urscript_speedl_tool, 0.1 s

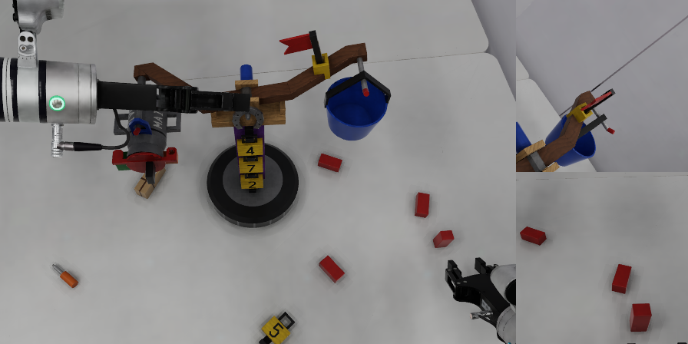R 314 723 215, -6 70 71, 100 0 9, 36. L -30 431 309, 93 32 17, 35 -75 -56, 30. Camera 799, 0 89 46, 100 0 0

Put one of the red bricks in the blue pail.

speedl(in_tool([0.007, 0.000, 0.001, 0.00, 0.00, 0.00]), a=5) # right
rq_move(112) # right
speedl(in_tool([0.000, 0.000, 0.000, 0.00, 0.00, 0.00]), a=5) # left
rq_move(141) # left
